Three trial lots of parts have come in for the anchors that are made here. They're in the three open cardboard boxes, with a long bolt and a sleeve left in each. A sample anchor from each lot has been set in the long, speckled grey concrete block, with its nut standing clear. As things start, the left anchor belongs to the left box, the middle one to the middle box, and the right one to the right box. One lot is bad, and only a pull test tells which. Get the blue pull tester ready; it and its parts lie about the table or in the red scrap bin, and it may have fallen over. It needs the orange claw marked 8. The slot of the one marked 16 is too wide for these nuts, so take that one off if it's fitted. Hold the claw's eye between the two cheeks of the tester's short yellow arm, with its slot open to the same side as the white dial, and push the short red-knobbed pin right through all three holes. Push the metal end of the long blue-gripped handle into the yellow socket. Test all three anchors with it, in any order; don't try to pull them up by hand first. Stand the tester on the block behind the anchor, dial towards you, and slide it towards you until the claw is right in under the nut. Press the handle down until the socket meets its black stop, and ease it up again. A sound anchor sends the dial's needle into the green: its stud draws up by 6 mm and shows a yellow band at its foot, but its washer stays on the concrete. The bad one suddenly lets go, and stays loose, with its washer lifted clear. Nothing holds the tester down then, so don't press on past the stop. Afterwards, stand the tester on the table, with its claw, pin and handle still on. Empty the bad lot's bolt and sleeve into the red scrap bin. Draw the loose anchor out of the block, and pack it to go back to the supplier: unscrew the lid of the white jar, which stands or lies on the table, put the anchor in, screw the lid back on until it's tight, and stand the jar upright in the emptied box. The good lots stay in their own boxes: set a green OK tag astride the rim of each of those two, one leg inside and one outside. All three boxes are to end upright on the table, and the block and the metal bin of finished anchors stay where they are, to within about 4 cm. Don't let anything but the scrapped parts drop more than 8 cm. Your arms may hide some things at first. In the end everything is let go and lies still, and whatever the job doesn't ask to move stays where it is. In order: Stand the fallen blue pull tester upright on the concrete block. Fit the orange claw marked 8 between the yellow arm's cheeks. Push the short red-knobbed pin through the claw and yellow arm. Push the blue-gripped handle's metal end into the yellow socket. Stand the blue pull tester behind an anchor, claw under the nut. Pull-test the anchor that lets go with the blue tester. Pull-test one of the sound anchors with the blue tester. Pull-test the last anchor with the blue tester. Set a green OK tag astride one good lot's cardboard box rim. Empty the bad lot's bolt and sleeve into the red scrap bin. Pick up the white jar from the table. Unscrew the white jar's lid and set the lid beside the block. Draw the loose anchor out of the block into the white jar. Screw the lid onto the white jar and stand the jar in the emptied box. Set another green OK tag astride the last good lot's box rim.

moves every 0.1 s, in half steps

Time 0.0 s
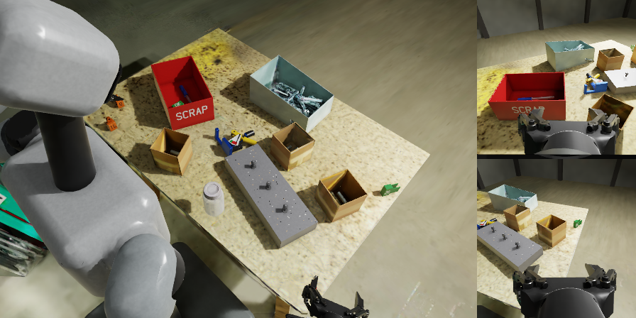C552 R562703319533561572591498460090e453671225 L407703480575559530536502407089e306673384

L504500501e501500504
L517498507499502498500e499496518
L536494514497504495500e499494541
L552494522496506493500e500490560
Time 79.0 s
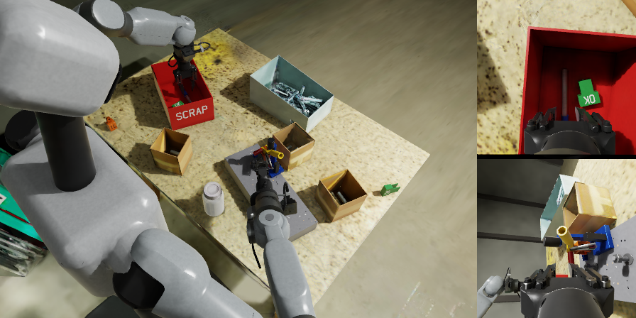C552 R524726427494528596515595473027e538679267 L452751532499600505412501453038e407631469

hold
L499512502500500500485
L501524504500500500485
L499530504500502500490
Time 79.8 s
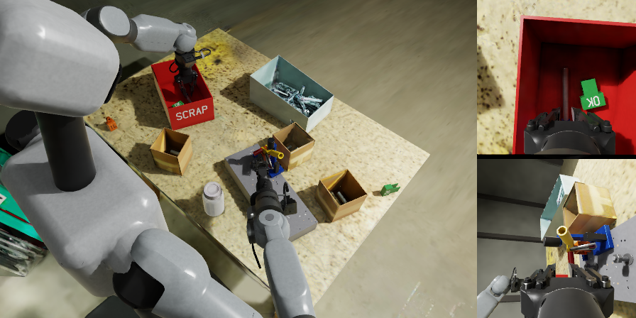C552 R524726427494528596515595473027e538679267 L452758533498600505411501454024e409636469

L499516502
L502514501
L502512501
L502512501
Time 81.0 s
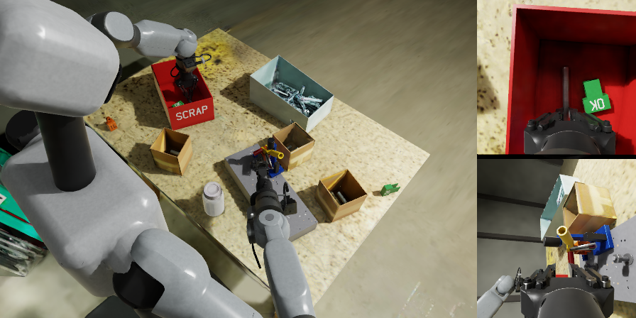C552 R524726427494528596515595473027e538679267 L452763533499600505411501454012e410640470

L498500499500500500489
L498500499500500500489
L498488499
L500476500
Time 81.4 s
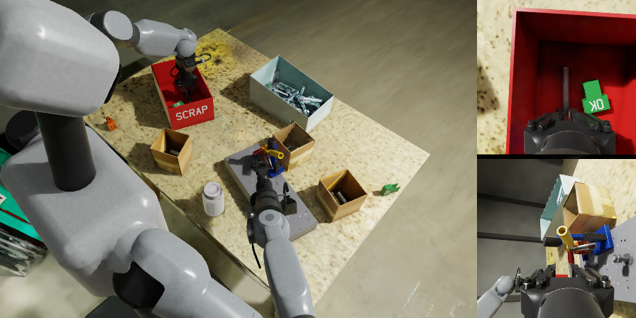C552 R524726427494528596515595473027e538679267 L452762533499600505411501454012e410639470

L499474504
L497488503
L496498501
hold
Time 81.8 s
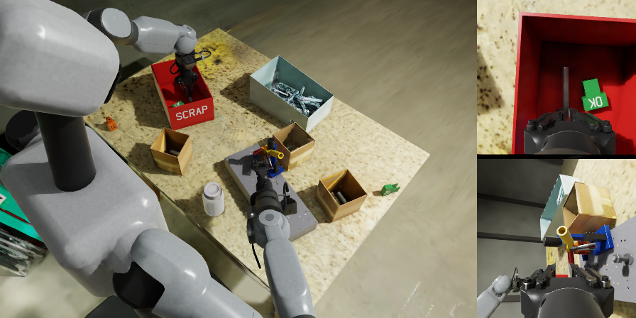C552 R524726427494528596515595473027e538679267 L452760533499600505411501454012e408637470

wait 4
L501482496495494495490e487490501
L509438484485484477490e450464501
L524380473475476456490e405438497
L537334462469476440490e376432489
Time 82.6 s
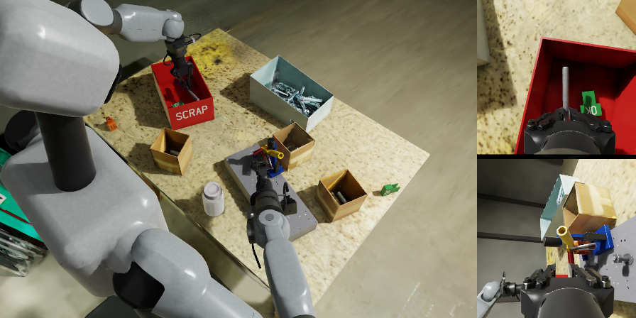C552 R524726427494528596515595473027e538679267 L455743528522597492419513442012e396630469

L547316455471480432490e370440481
L545332456476488437490e388460478
L529388469484496458490e429482485
L512456487494498484490e473494493
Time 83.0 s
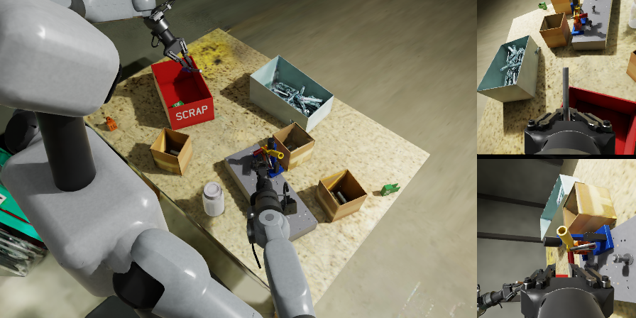C552 R524726427494528596515595473027e538679267 L462715522556581481433531433012e377622466

L504492493
hold
hold
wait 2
L510498494499500498490e504502501
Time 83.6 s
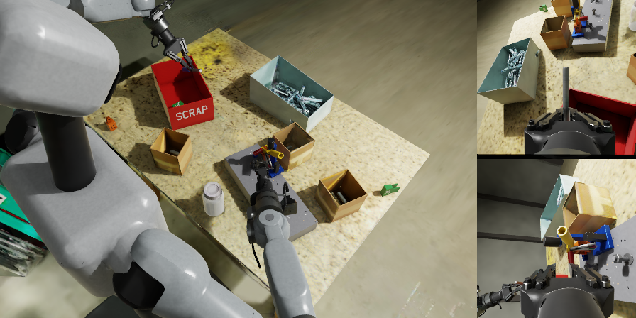C552 R524726427494528596515595473027e538679267 L463714521556580481433531432012e376622466

L533496476492498492490e503506503
L566494449481496485490e505512505
L592490421473494478490e504516507
L610482399466492472490e504520507
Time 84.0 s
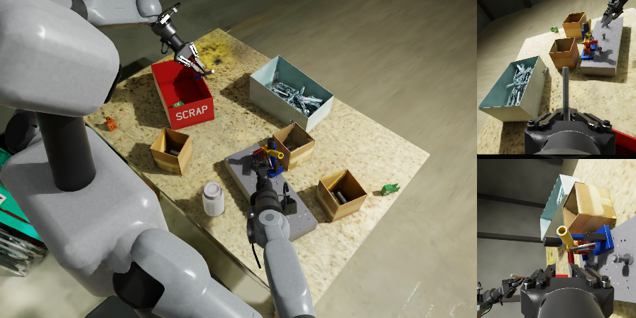C552 R524726427494528596515595473027e538679267 L478711509568568473441529425012e377625467

L622470380456490470490e502524509
L623458368448488471490e504528509
L621446361443486472490e504530509
L611436358438486475490e502530509
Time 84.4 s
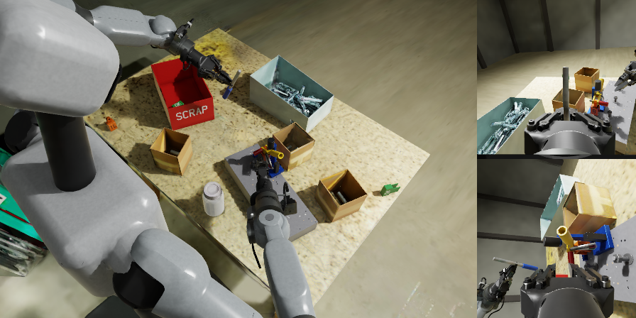C552 R524726427494528596515595473027e538679267 L504701484584538461455508411012e377630468

L595428356431488481490e502534509
L579426360429490487490e502534509
L566426364430492491490e500534508
L550430369428496497490e500534506
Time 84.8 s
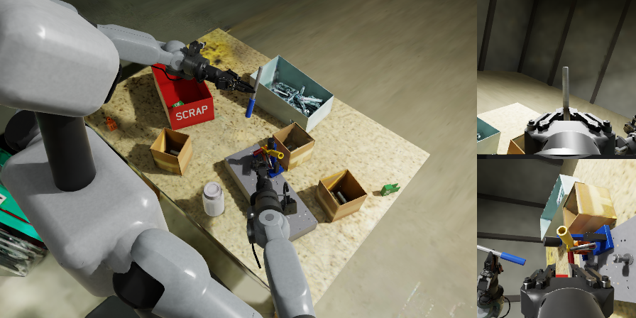C552 R524726427494528596515595473027e538679267 L520685457590509458463464414012e377637470

L534434375431500502490e498534506
L522440382436504506490e496532505
L511444389442506507490e497530503
L502452399448508509490e497526503
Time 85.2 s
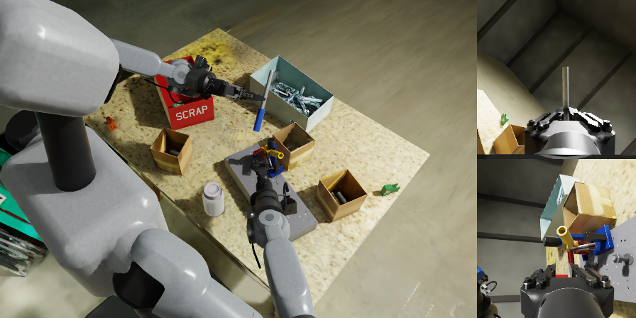C552 R524726427494528596515595473027e538679267 L525672435590493456465428440012e377643471

L495458412456510509490e498522501
L493466428467510508490e498518501
L494474447476508506490e499514502
L494484467485504502490e500508500
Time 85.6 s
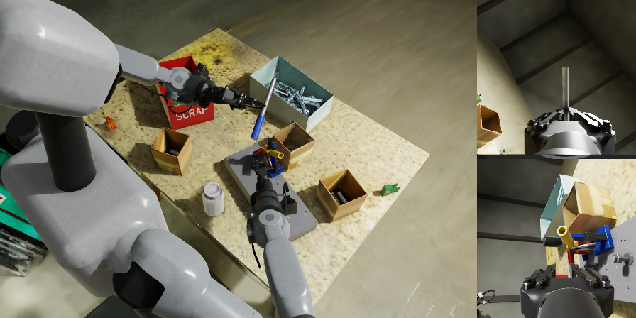C552 R524726427494528596515595473027e538679267 L524666423588488453467415460012e377646471

L497494487e500504500
hold
hold
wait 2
R510492494503502497500e498494493
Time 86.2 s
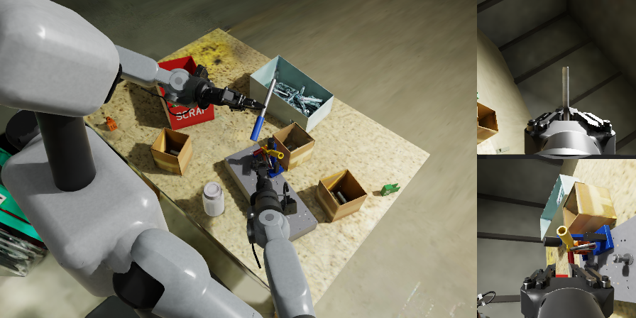C552 R525725427494528596515595474027e538678266 L524666422588487453467414461012e377646471

R535468478508504492500e489480472
R566436456517508484500e477456446
R584408434523508475500e467430429
R576392417523504467500e463404424
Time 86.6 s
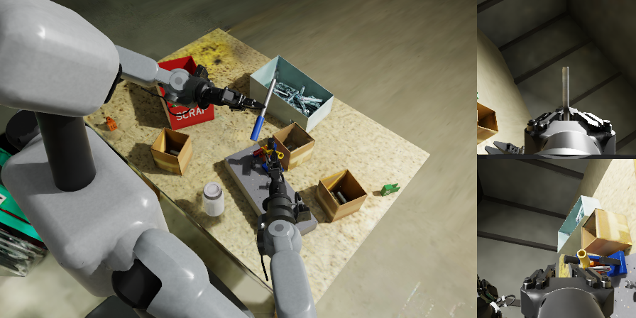C552 R536709418500513599527595487027e534668257 L524666422588487453467414461012e377646471

R549380412521496460500e460380433
R507380421518486455500e463364453
R470382436516476457500e468360475
R426408451509466461500e477358500
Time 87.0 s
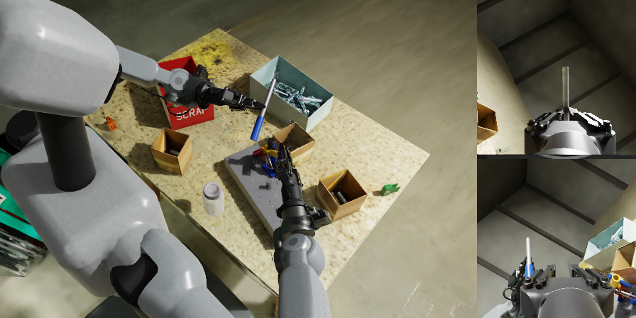C552 R535682404489498599554584508027e527644248 L524666422588487453467414461012e377646471

R410444465503464468500e485374517
R417466477500468477500e491406525
R445484487497480487500e495442519
R477496494498492493500e497474510
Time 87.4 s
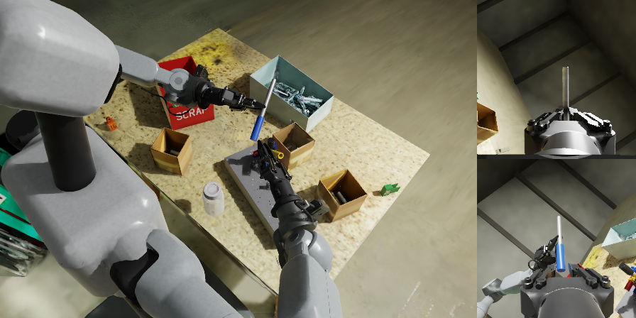C552 R521674400471500596563575519027e525627251 L524666422588487454467414461012e377646471

R494502498
hold
hold
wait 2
R498498508500500500505
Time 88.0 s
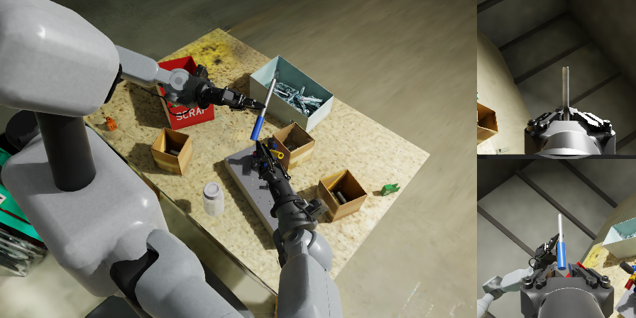C552 R521675400470501595563575519028e525627251 L524666422588487453467414461012e377646471

R496498515500500500505
R495498519
R493498519
R494496515
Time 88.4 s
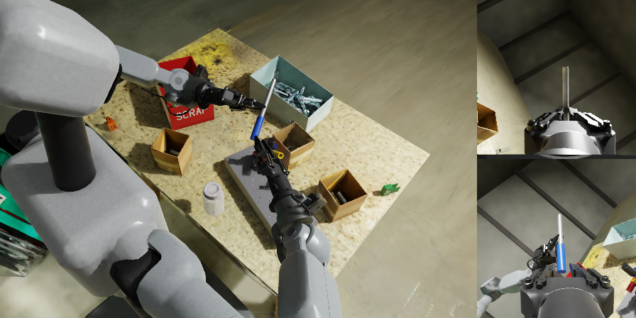C552 R520674404470501595563575519031e527632251 L524666422588487453467414461012e377646471

R495498511
R495500509
R495500511
R495498511
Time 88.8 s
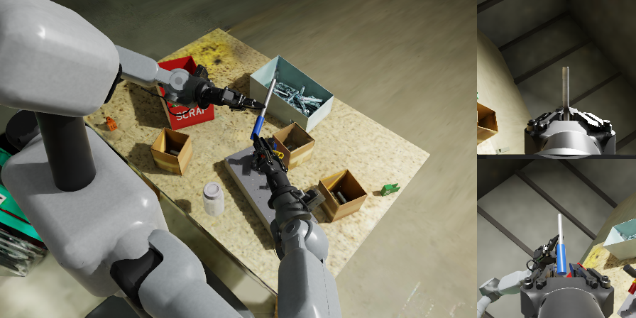C552 R519674406470501595563575519031e528636251 L524666422588487453467414461012e377646471

R495498509
R495500509
R495500509
R496498507
